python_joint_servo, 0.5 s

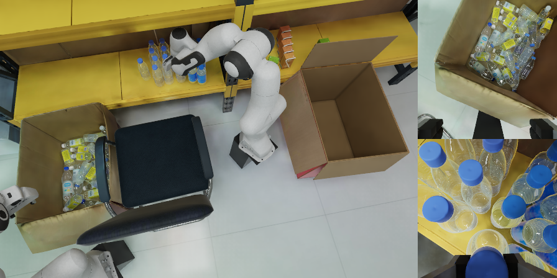R joints 1 12 7 -129 -6 153 55, 576 -453 577, 21 1 -98, 5 -100 0, 29. L joints 0 -39 -1 -159 0 119 45, 325 534 689, -2 1 -100, -1 -100 -1, 78. Camera -223 -28 1734, 26 -22 -94, -63 -77 0
right.servo_j([0.016, 0.216, 0.127, -2.251, -0.105, 2.670, 0.963])
right.gripper.move(0.029)
left.servo_j([0.007, -0.676, -0.015, -2.768, 0.003, 2.074, 0.791])
left.gripper.move(0.078)

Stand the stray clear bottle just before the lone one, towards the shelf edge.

right.servo_j([0.012, 0.219, 0.131, -2.249, -0.098, 2.670, 0.950])
right.gripper.move(0.000)
